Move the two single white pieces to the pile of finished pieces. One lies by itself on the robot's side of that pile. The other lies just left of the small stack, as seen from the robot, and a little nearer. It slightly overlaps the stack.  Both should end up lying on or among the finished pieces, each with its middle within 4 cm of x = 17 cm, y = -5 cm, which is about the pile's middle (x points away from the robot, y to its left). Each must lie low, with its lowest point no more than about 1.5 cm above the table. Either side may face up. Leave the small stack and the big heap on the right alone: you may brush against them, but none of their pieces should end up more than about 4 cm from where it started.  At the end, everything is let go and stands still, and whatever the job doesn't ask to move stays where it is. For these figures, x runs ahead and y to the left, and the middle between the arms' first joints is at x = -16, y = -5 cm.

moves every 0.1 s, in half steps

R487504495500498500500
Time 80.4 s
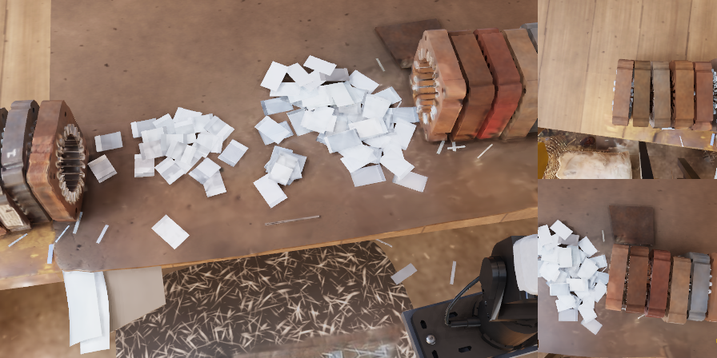C561 R559598368489588545597500524094 L384598325485587546596502526094

R474510489498496499500
R439524474498488499493
R413528461499484498493
R386536446501482498490
R377540441501484498493
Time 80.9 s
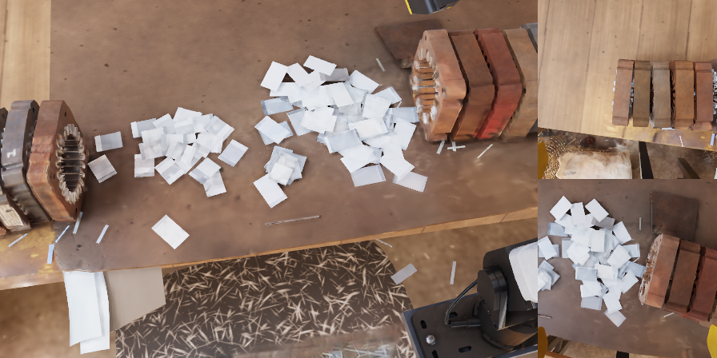C561 R542605361483591539592500540083 L384598325485587546596502526094

R373550438499486498490
R375552441499488498493
R376556443499490498490
R376560445499490498493
R375570447495490497490
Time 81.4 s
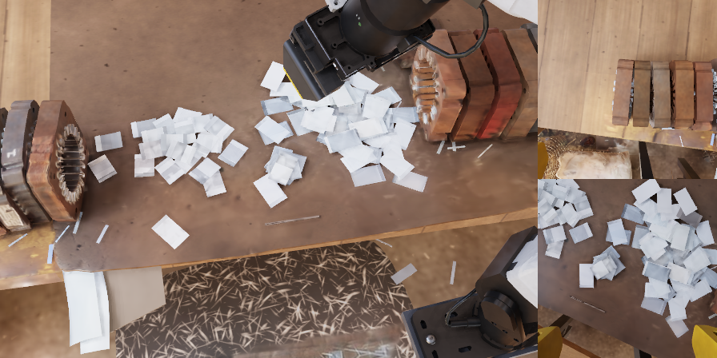C561 R512618347478592533582499558067 L384598325485587546596502526094

R375574447495488495493
R375576447495486495490
R378580445497486497493
R382588446495484497490
R386594446495482495493
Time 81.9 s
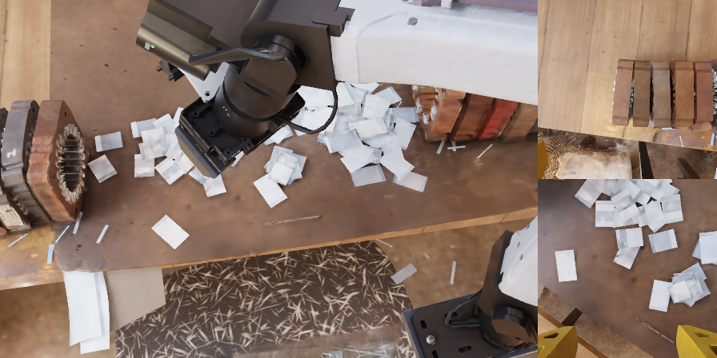C561 R485635335476594525571499570050 L384598325485587546596502526094

R393606450495482495493
R397612451497484497500
R421614461499490498500
R446616467
R476590479
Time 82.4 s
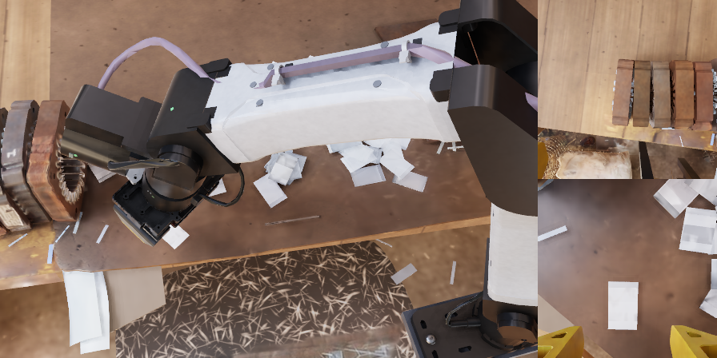C561 R467659328475594522564499577045 L384598325485587546596502526094

R493566488
R498532493
R497514495
R497508495
R497508495
R497508495
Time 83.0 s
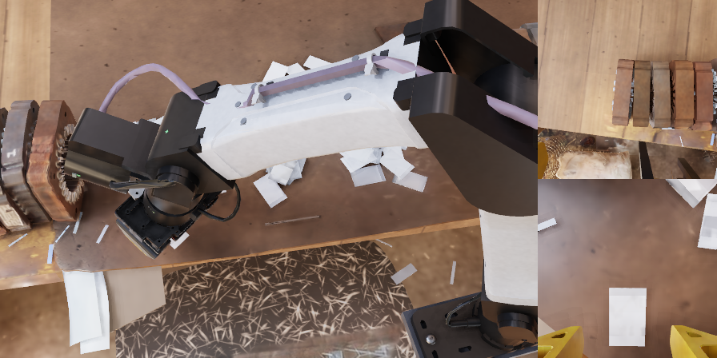C561 R466664327476595521565499576045 L384598325485587546596502526094

R498508493
R499508496
R501506498
hold
hold
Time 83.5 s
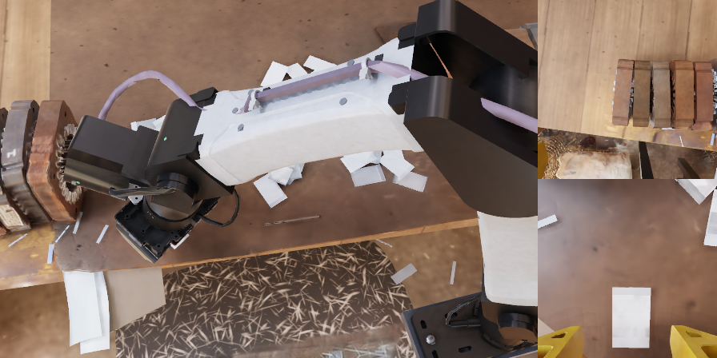C561 R466665326476595522565499576045 L384598325485587546596502526094

hold
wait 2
R502512501498502499500
R503526503
R507536504
R509538504498504499500
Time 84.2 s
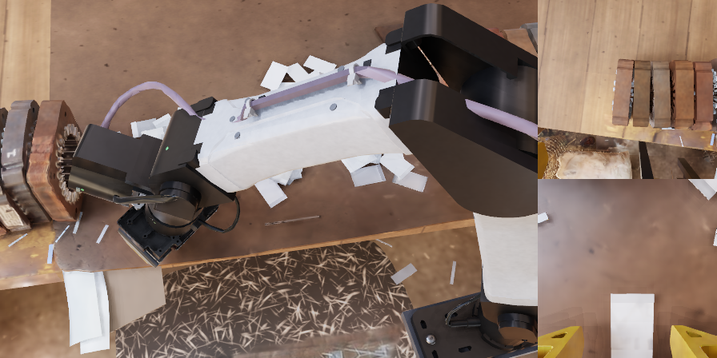C561 R466669326476595522565499576045 L384598325485587546596502526094

R507530504
R505522503
R503514505
R503512505
R505512503
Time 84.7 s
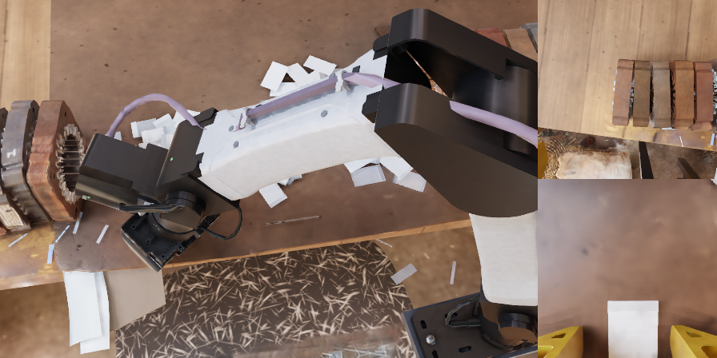C561 R466672326475594522566500575045 L384598325485587546596502526094

R507512504
R507512504
R507512504
R507512504
R507512504
R507512504
R507512504
R507512504497502497495
R507514504494502500495
R509514504494500498491
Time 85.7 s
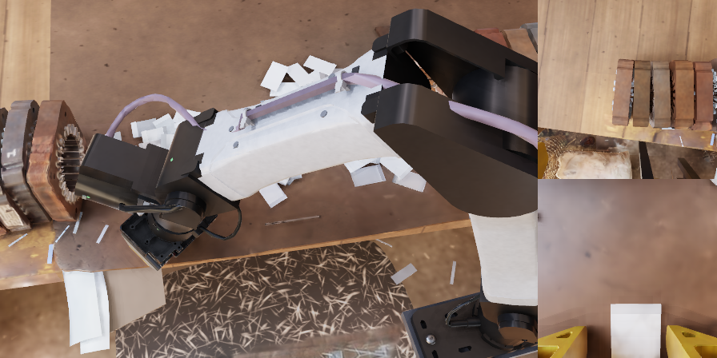C561 R466672327474594522566500575039 L384598325485587546596502526094

R510512501494500498491
R511508499495500497491
R511502499495500497491
R511492499495500497491
R510484501493500496491
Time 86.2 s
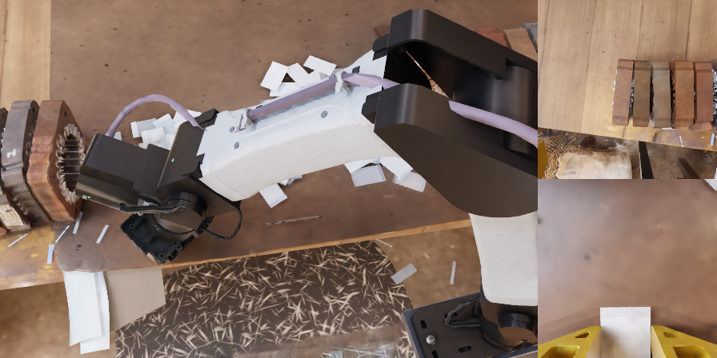C561 R466672327474594523566500575024 L384598325485587546596502526094

R508462519494504498491
R504440538496506501495
R495430573497516503495
R482418601501522511495
R471426619505526514506
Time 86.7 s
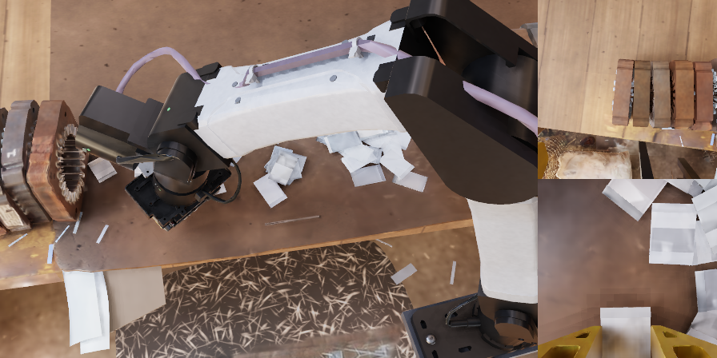C561 R469665337481595523574498568024 L384598325485587546596502526094

R479450621504526509500
R488476610501522502500
R492486601501518502500
R491486574503510505500
R490486553503504505500
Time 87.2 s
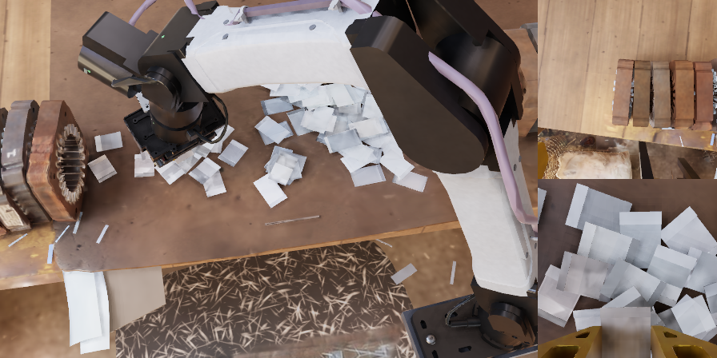C561 R468665355485595526583498556024 L384598325485587546596502526094

R490492532
R488500524503498505500
R488504522505498505500
R494506517
R500506515
